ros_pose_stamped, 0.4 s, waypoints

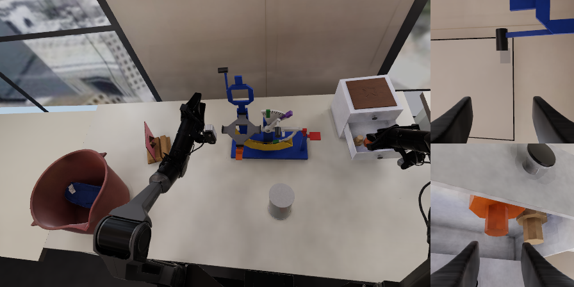R 484 -348 122, 59 31 -74, -46 89 0, 32. L 482 216 323, 96 -23 14, 14 2 -99, 52. Camera -6 1 892, 50 22 -84, 12 -98 -18
right_pose: {position: {x: 0.4837, y: -0.3479, z: 0.1224}, orientation: {x: -0.223, y: 0.906, z: 0.087, w: 0.348}}
right_gripper: {position: 0.0322}
left_pose: {position: {x: 0.4819, y: 0.2164, z: 0.3229}, orientation: {x: -0.394, y: 0.525, z: -0.581, w: 0.481}}
left_gripper: {position: 0.0521}

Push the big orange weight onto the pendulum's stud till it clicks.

right_pose: {position: {x: 0.4843, y: -0.3481, z: 0.0977}, orientation: {x: -0.232, y: 0.905, z: 0.089, w: 0.345}}
right_gripper: {position: 0.0328}
left_pose: {position: {x: 0.4821, y: 0.2164, z: 0.3229}, orientation: {x: -0.394, y: 0.525, z: -0.581, w: 0.481}}
left_gripper: {position: 0.0517}
